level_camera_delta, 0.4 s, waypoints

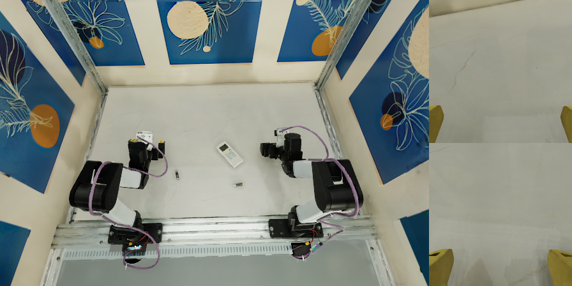R 253 917 541, -20 62 76, 98 12 16, 76. L -298 889 542, -7 40 92, 99 15 1, 93. Camera 956, -1 86 51, 100 1 0

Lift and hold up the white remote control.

R382482459461457472501
